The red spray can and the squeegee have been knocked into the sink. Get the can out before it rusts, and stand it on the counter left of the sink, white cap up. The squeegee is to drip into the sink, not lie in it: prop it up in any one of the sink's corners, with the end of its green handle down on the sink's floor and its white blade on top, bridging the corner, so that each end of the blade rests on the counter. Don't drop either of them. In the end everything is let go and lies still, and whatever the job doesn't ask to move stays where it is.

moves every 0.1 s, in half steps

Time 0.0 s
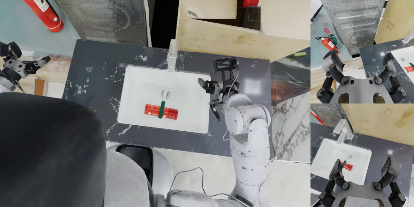C577 R554671316486559579599504515121e572670196 L386660338537524590593498463121e384691221

R487516495498500506483
R475532487494500508483
R460550481491502511471
R455556479490502509481
R458552482489502506488e495504487
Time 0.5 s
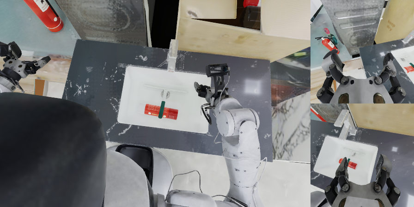C577 R547680313483563576599511512088e570672194 L386660338537524590593498463121e384691221

R458552482487504505481e500498494
R458556482486504503482
R451560482484502502489
R451560483482504501481
R451558483482506501482
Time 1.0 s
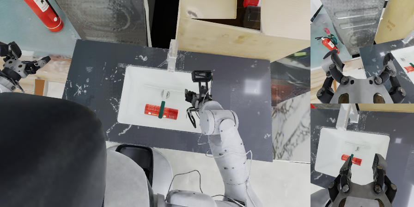C577 R537695308486573567599515505060e569673195 L386660338537524590593498463121e384691221

R452556486482506501488
R453556489483506499500e504500532
R455556489482506497500e505500539
R459556489482506497500
R456556492482506497500
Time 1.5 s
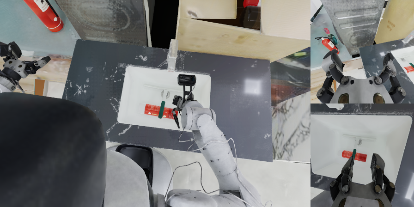C577 R528708305490582557599514497053e569674202 L386660338537524590593498463121e384691221

R453558493482508497500
R455556494482506497500e487510551
R456556497483506495500e484508552
R460558498483508493500
R455556498483508495500
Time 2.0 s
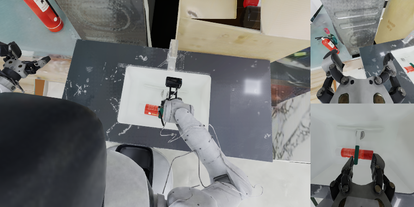C577 R517723303498590543599508487053e563678213 L386660338537524590593498463121e384691221

R459554500484508496500
R467546506486506496500
R472540504488504497500
R481532505493504497500
R486522503494504498500
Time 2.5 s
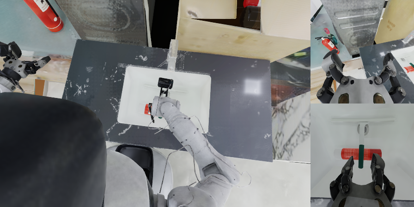C577 R509735304503595532598503481053e555682222 L386660338537524590593498463121e384691221

R493518506
R498516510496502498500
R501516509
R500512511
R499512508498502499500
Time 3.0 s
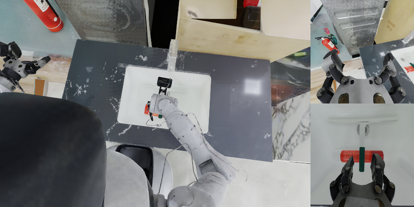C577 R509739305505595530598502480053e553683224 L386660338537524590593498463121e384691221

R499512508
R499510508
R500508506
R499504502
hold
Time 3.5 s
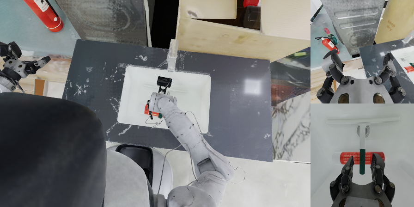C577 R509740307505596529598501479053e551684225 L386660338537524590593498463121e384691221

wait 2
R501520513498500499500
R503534523
R503528519
R504522517
R503520519
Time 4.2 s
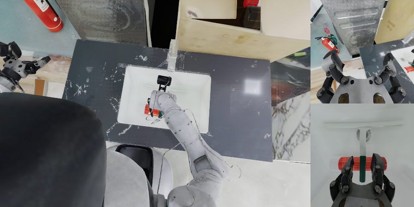C577 R509746310505596529598501479053e548685226 L386660338537524590593498463121e384691221

R506520518
R503516514
R502512510
R502510510
R502510510
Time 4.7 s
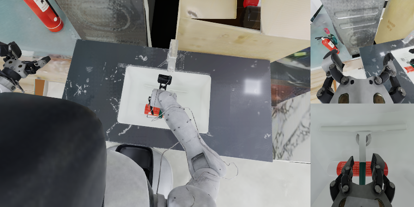C577 R510750313505596528598501479053e546686228 L386660338537524590593498463121e384691221

R502510510
R501510509
R501508507
R500502504498502499460
R501500503498502499460
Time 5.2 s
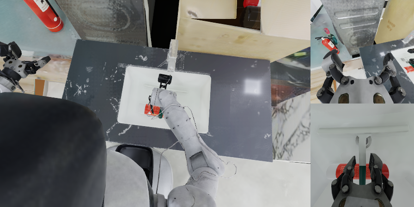C577 R510752315505596528598501479031e544686229 L386660338537524590593498463121e384691221

R501498503500500500460
R502500501500500500479
R502500501500500500480
R502500501500500500480
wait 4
R500488500503498497490
R501474498504498495490
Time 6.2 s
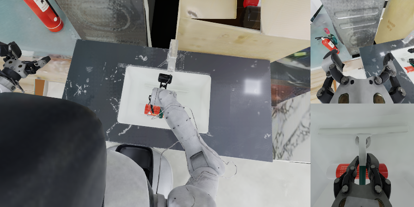C577 R511751315506596528598500479021e546686228 L386660338537524590593498463121e384691221

R506460492513494490490
R514452488520488484490
R525446478523486482490
R533440473526486480490
R543434475528486479490
